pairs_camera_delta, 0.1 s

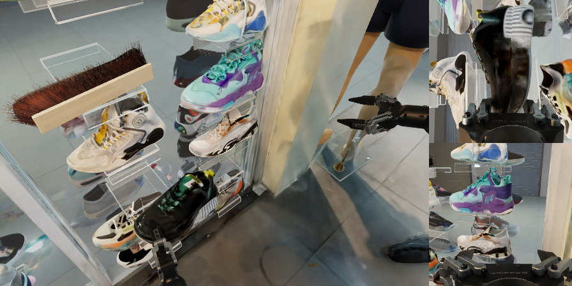R 324 -85 664, -80 -18 58, 56 -58 59, 103. L -131 186 569, -43 -60 67, -2 75 66, 51. Camera 1159, 0 -71 -71

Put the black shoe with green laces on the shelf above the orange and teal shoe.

L: position x=-12 y=-13 z=+8 rotation rx=+0.7 ry=-1.7 rz=+1.7 grip=-40
